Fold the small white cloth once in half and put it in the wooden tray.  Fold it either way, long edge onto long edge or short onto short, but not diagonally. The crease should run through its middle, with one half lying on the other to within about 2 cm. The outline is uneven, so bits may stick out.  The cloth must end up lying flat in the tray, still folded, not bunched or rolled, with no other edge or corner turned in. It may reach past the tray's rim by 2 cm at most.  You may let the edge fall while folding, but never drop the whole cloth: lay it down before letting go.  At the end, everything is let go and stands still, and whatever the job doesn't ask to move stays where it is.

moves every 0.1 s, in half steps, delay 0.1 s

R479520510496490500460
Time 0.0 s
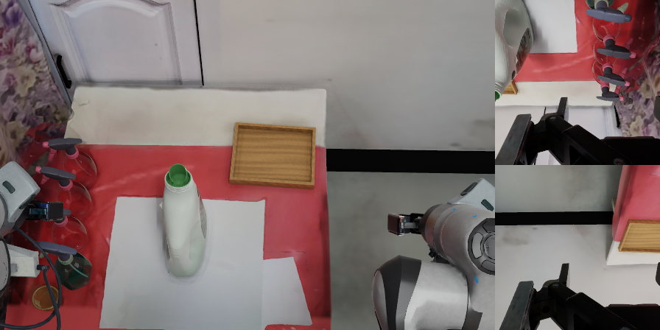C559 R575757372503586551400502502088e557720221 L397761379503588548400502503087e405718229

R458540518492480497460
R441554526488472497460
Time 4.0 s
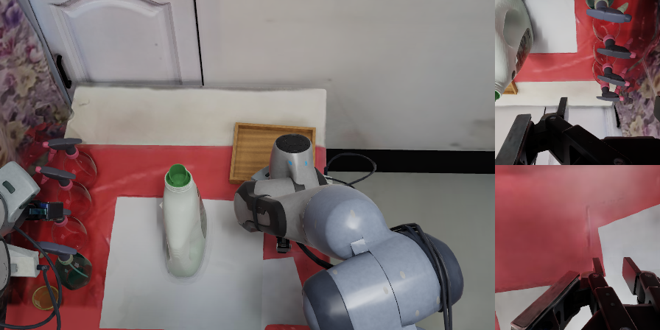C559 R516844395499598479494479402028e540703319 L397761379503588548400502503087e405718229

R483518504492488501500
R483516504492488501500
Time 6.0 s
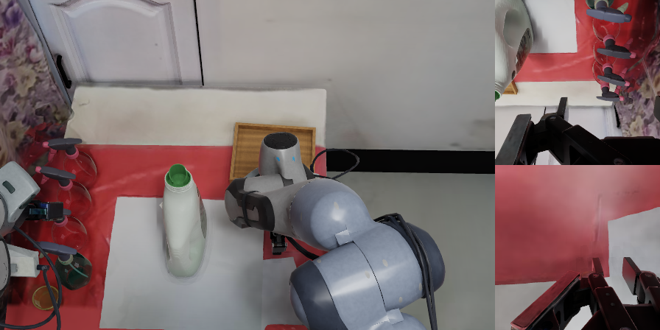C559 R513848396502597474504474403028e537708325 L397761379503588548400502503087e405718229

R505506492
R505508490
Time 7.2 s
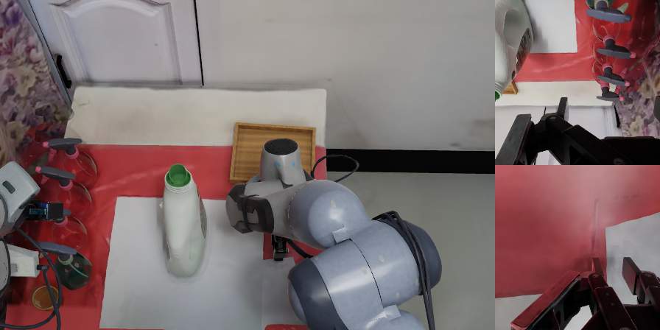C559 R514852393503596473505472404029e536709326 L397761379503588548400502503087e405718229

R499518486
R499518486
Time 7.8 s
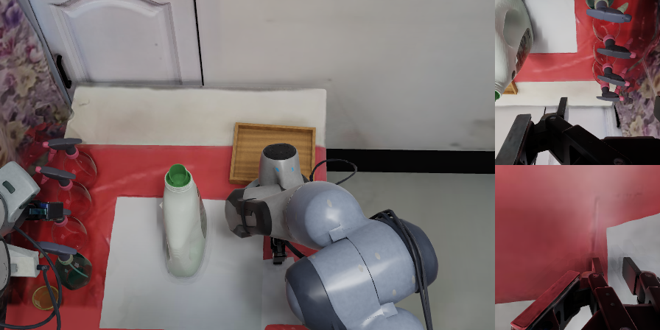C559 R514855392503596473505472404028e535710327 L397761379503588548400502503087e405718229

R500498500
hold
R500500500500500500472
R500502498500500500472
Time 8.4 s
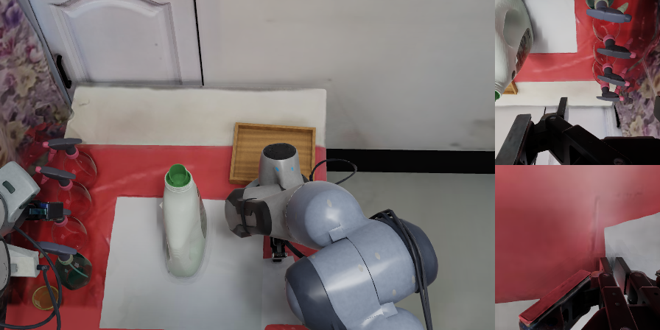C559 R514855392503596472505472404010e535710327 L397761379503588548400502503087e405718229

R500500500500500500492
R502500500500500500492
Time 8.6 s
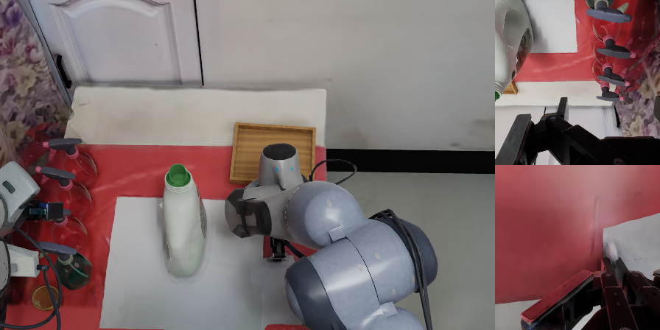C559 R514855392503596472505472404009e535710327 L397761379503588548400502503087e405718229

R502500500500500500492
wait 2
R499478510504500500492
R498456520508500503492
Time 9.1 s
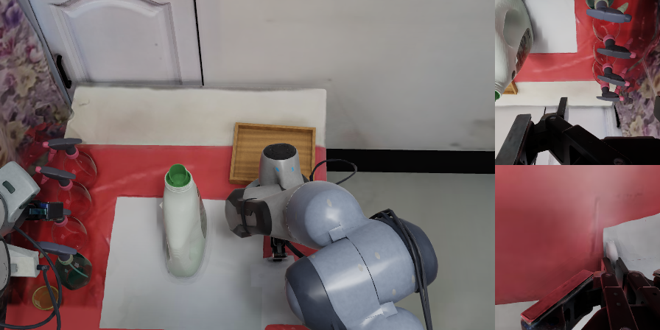C559 R514855392503596472505472404009e535710327 L397761379503588548400502503087e405718229

R496430538512500503492
R499408550514500501492
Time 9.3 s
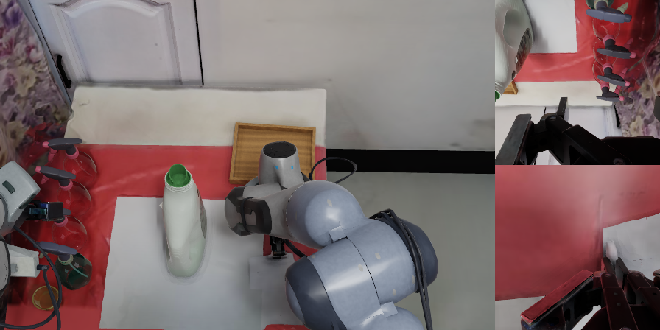C559 R513854394502596474505474404009e535709327 L397761379503588548400502503087e405718229

R501398570518502502492
R501398589522504498492
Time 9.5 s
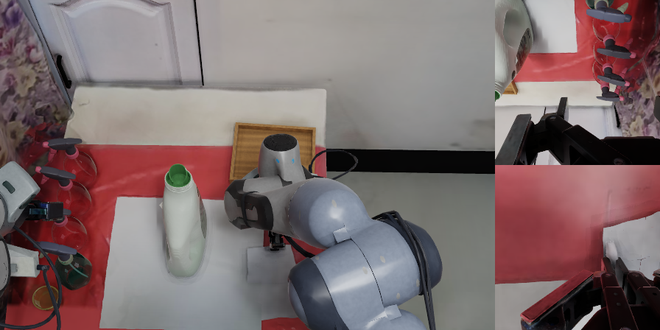C559 R512849399500597477505477403009e537708326 L397761379503588548400502503087e405718229

R504420595522506498492
R504442595522508496492
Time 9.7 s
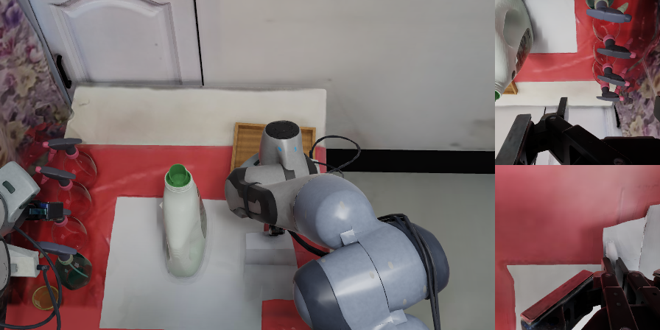C559 R511842406499598482505482402009e538707324 L397761379503588548400502503087e405718229

R505464585519508494492
R505480589521510494492
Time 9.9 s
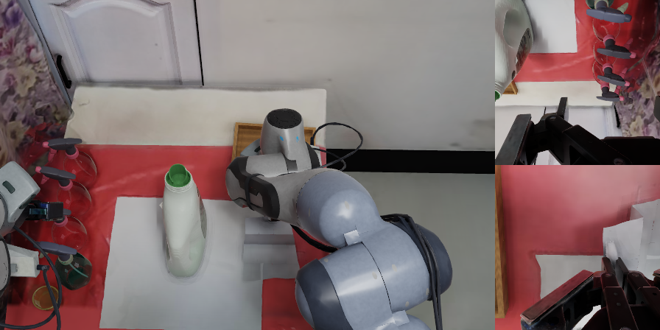C559 R511837412498599487504487401009e539707324 L397761379503588548400502503087e405718229

R502492599521510492492
R502498601521510492492
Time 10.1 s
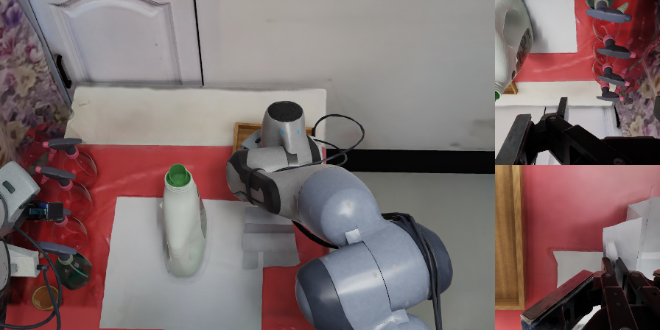C559 R511835418497600491503491400009e539707325 L397761379503588548400502503087e405718229

R503502605523510492492
R505504609523512492492
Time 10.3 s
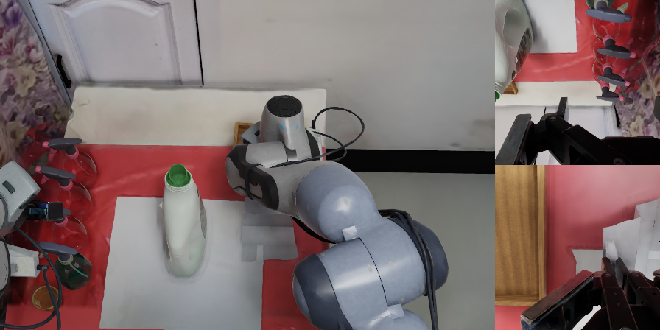C559 R510834425497600496501496400009e538709327 L397761379503588548400502503087e405718229

R505502605523512492492
R505500607523510492492
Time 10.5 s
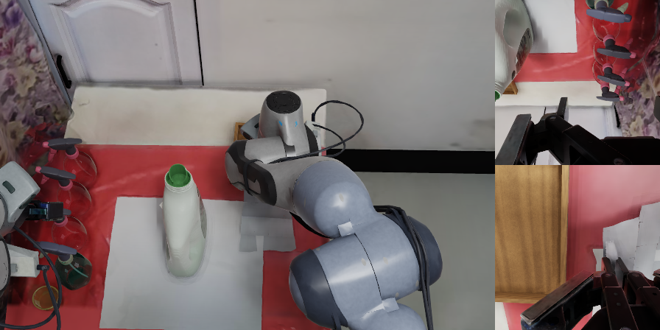C559 R510835432498600501499501400009e537711330 L397761379503588548400502503087e405718229

R505500609523510492492
R505498605523510494492
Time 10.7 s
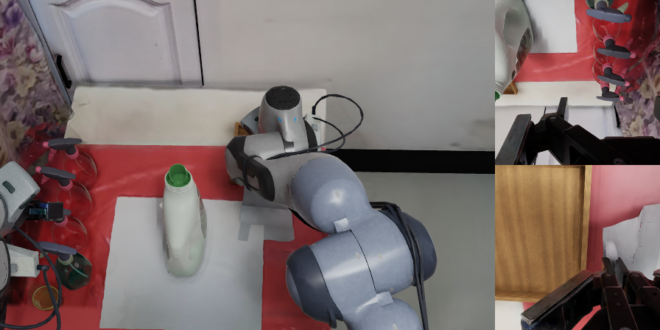C559 R510835438498600506497506400009e536714333 L397761379503588548400502503087e405718229

R507500607523508494492
R507500609523508494492
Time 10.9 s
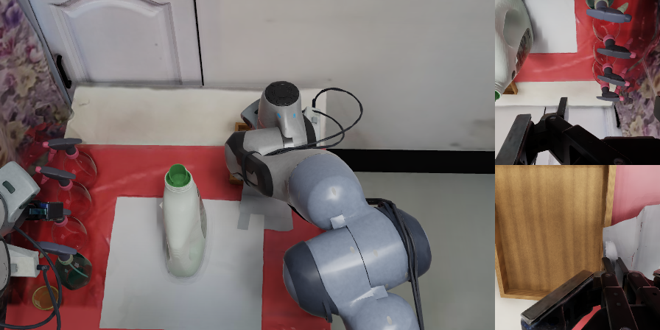C559 R511835445498599510495510401009e535716335 L397761379503588548400502503087e405718229

R507498607523506492492
R507498609525506492492
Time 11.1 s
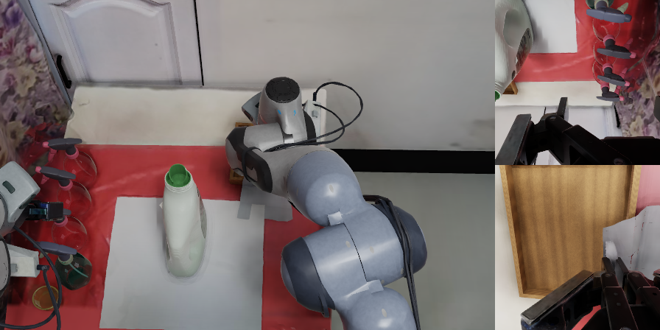C559 R511835452499599515495515401009e535719338 L397761379503588548400502503087e405718229

R505498613525506492492
R505498607523504494492
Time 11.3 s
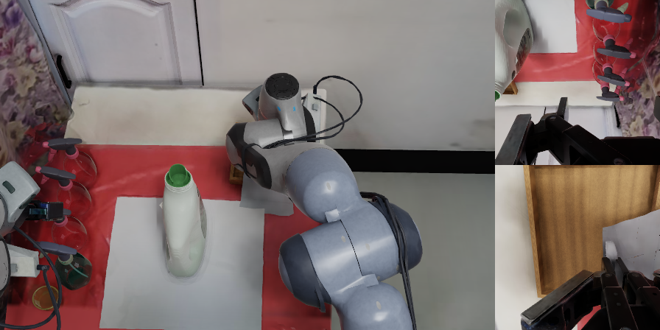C559 R512835459499598520494520402009e534722341 L397761379503588548400502503087e405718229

R505498611523504494492
R507496611525504494492
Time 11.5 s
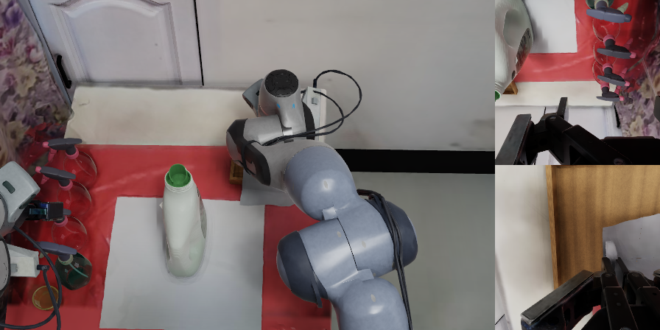C559 R512835466500597524494524403009e534726344 L397761379503588548400502503087e405718229

R505496607525504494492
R502496583519504494492
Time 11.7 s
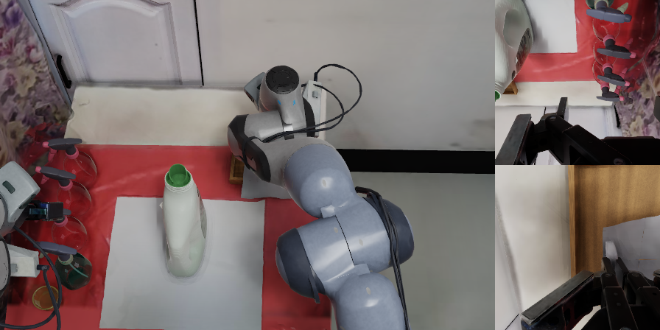C559 R513835473500596529493529404009e534730346 L397761379503588548400502503087e405718229

R499496570517504494492
R498494562517502494492
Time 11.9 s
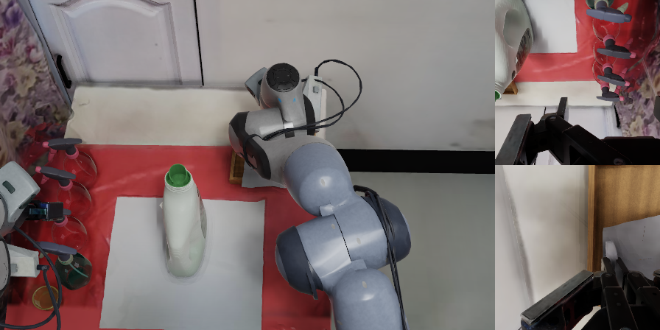C559 R513836478501595532493532405009e533734349 L397761379503588548400502503087e405718229

R498490560517502496492
R499490554515502495492
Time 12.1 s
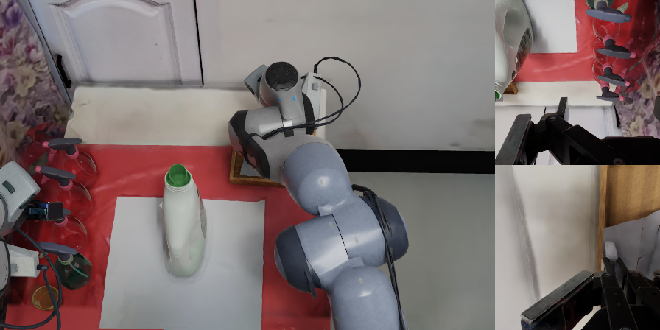C559 R513836482501594534494534406009e533736350 L397761379503588548400502503087e405718229

R501490548513504495492
R500490542513504495492
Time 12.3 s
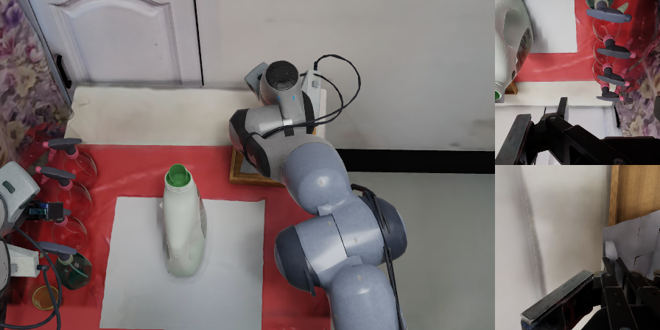C559 R514836484501593536494536407009e533738351 L397761379503588548400502503087e405718229

R498490538511504495492
R496492536511502495492
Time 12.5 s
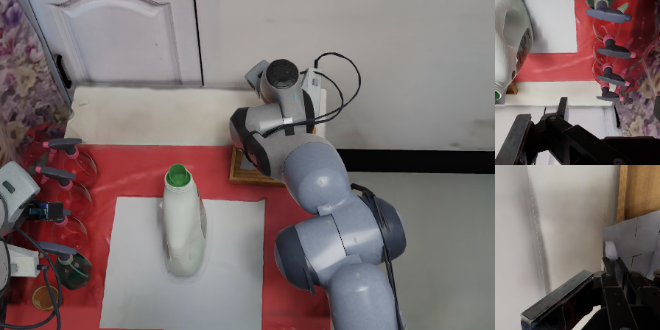C559 R514836487501593537493537407009e534740352 L397761379503588548400502503087e405718229

R498490536511502495492
R499490532511502495492
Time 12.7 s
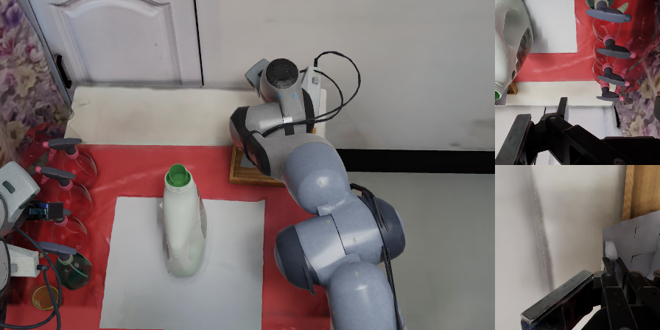C559 R514836488501592538494538408009e534741353 L397761379503588548400502503087e405718229

R497490526509502495492
R496490520508502497492
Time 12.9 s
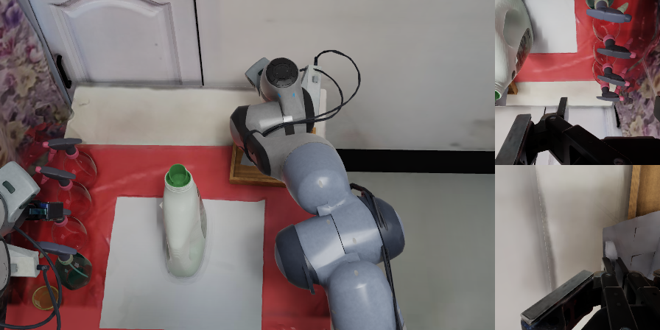C559 R514836490501592539494539408008e534742353 L397761379503588548400502503087e405718229

R496490516508504497492
R497490514506504497492
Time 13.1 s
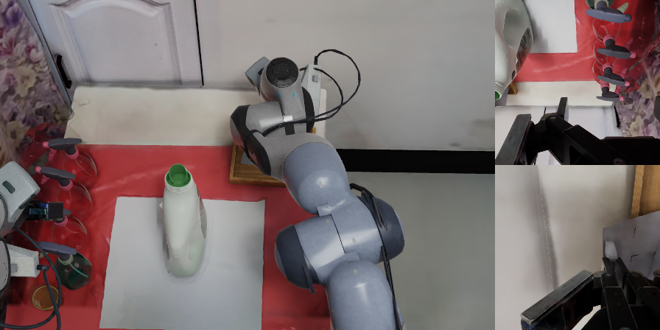C559 R514836490501592539494539408008e534743354 L397761379503588548400502503087e405718229

R495490512506504497492
R495490512506502497492
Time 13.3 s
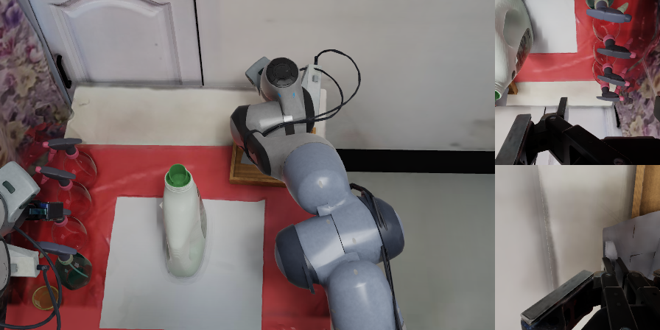C559 R514836490501592540493540408008e534743354 L397761379503588548400502503087e405718229

R495490512506502497492
R495490512506502497492
R497490512506502497492
R495490512506502497492
R495492510506502497492
